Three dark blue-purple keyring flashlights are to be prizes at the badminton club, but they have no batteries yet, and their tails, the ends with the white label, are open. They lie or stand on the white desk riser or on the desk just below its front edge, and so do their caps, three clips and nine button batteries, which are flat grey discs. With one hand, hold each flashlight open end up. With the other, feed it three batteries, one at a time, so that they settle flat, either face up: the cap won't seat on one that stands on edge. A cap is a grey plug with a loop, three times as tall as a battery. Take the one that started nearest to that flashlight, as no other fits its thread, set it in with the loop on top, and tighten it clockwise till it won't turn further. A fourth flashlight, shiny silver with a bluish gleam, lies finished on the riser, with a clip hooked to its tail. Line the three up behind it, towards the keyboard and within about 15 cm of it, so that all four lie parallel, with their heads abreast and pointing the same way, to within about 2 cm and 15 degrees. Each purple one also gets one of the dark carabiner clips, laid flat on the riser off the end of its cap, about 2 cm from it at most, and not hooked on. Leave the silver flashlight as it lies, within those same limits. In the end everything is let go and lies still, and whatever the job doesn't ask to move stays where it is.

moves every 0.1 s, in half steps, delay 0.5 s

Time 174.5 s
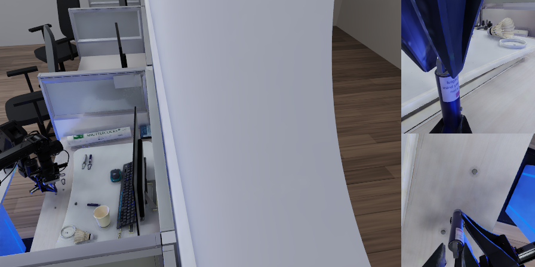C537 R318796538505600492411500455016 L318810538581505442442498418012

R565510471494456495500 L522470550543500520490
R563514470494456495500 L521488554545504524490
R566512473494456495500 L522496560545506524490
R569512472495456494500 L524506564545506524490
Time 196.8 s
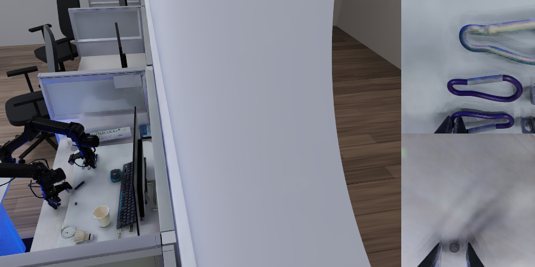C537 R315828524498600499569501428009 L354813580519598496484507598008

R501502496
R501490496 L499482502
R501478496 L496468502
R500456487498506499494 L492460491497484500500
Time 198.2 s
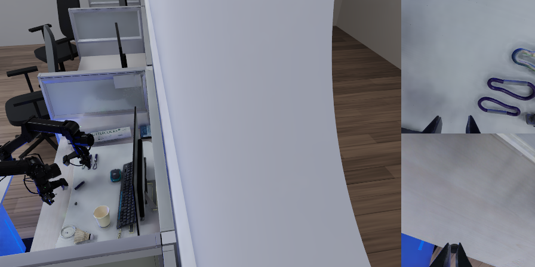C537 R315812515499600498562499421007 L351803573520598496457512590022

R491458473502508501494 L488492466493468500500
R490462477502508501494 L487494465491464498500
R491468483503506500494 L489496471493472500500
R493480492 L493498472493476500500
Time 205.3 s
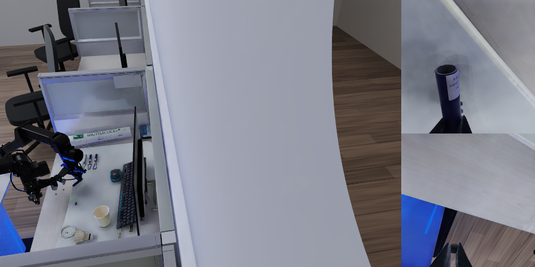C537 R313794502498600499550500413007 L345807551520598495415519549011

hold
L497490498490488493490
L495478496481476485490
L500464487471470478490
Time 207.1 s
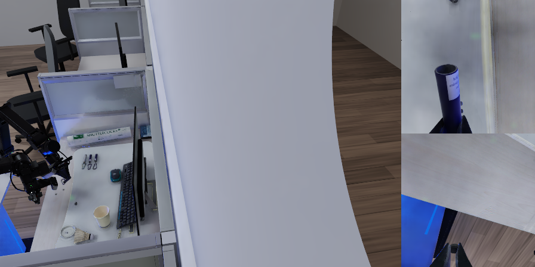C537 R313794502499600500550500413007 L333800547555577468417552482011

R499504514 L490500480454484488490
R499502517 L492500481454484488490
R501502518 L492500481451486488490
R503504522 L491500483451488488490
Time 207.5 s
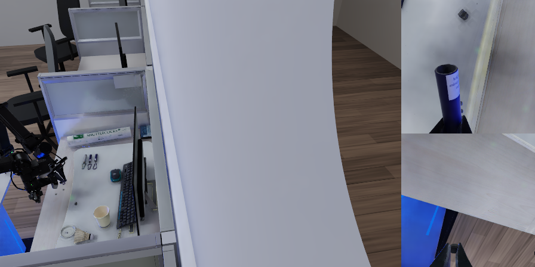C537 R313794504499600500550500413007 L328802544565564460425550458011

R502504524 L489506484452488491490
R503504532 L489504481452490491490
R502502540 L489504484452492491490
R503504545 L488504486452494491490
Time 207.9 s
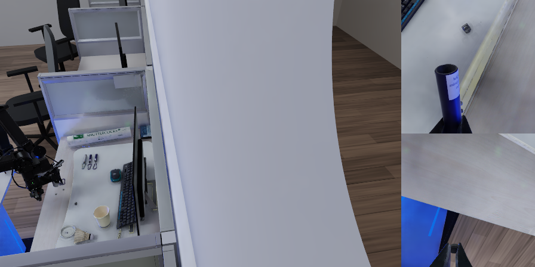C537 R314794507499600500550500413007 L324804542573548452433540438011

R502502547 L487502487450494489490
R502504550 L485500486450496489490
R504504551 L484498488452498491490
R504504551 L492492494468498493490
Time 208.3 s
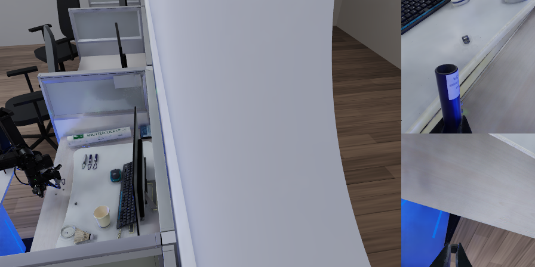C537 R314794514499600500550500414007 L321809540578532446439523424011

R503504542 L498488499484498495490
R500504530 L500488500494500495490
R501504521
R503504520
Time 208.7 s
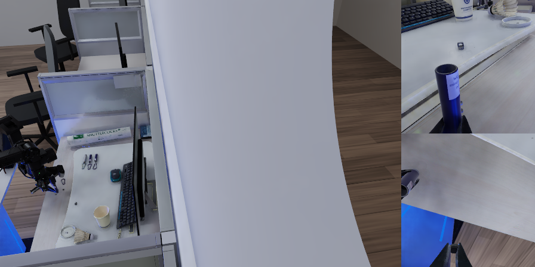C537 R315793524499600500550501414007 L318812538580514442442502419011

R503506520
R501506516
R501506508
R502506507
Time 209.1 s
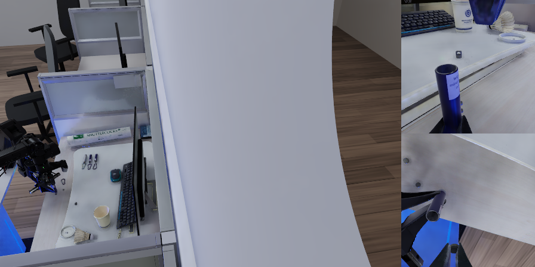C537 R316793532499600500550501413007 L317811537581509442442497419011

R503508510
R501510511
R501510508
R500508503
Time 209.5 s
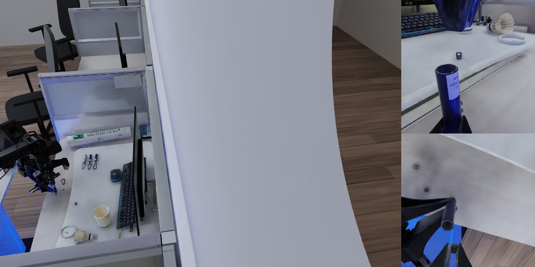C537 R316794535498600500550501413007 L317811537581508442442497419011

R500506500
R501504498
R501504498
R501504498
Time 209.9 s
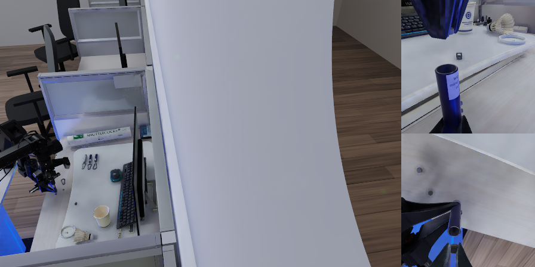C537 R316795537498600500550501413007 L317811538581508442442497419011

R501504498
R501504498
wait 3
R500508500
R500512500
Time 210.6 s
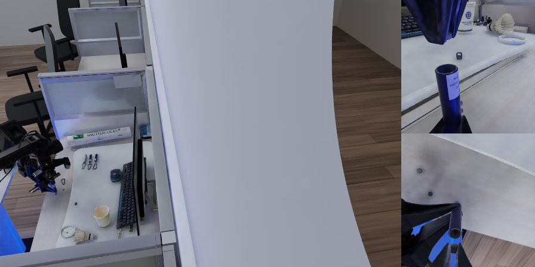C537 R316795537498600499550500413007 L317811538581508442442497419011

R502514504
R504510505
R503508502
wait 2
R502494501
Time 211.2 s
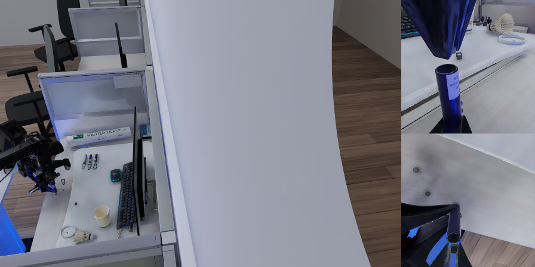C537 R316797537498600498550499413007 L317811537581508442442497419011

R502494501
R502496501
hold
hold
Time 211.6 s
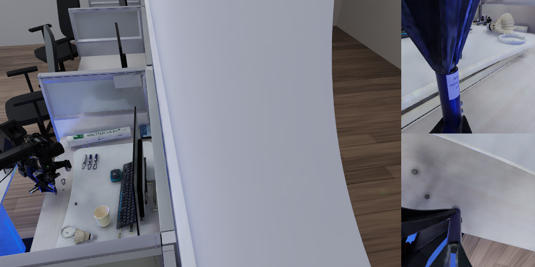C537 R316799537498600498550499413007 L317811538581508442442497419011

hold
hold
hold
R498500499
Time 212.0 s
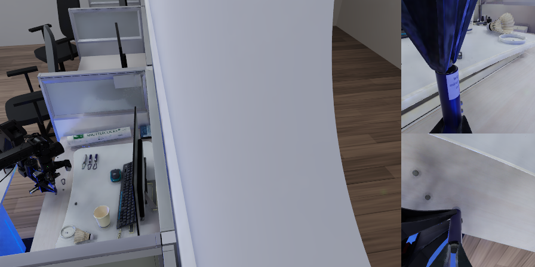C537 R316799537498600498550499413007 L317811538581508442442497419011

R497500500
hold
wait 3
R499500502500500500515
R500500500500500500515
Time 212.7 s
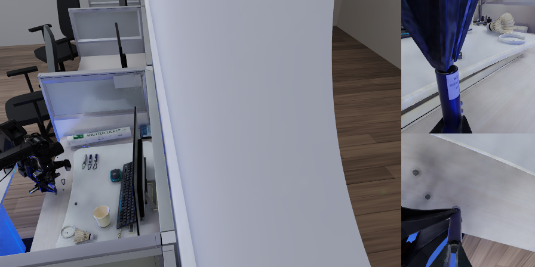C537 R316798537498600498550499413007 L317811538581508442442497419011

R500500500500500500510
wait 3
R500488500
R500476500
R496484499 L491498528500500503490
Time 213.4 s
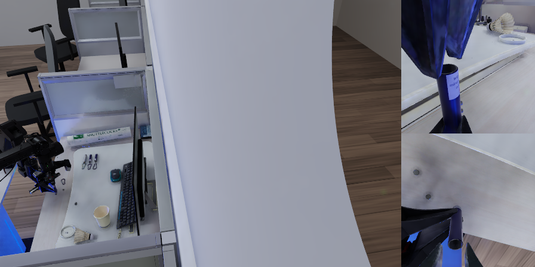C537 R316798537498600498550499413020 L317811538581508442442497419011

R494504498 L480496555502500504490
R496510499 L485492546
R496510502498498503500 L483494545502500501490
R492510504498496503500 L475498556505502504490
R492510507 L474498571
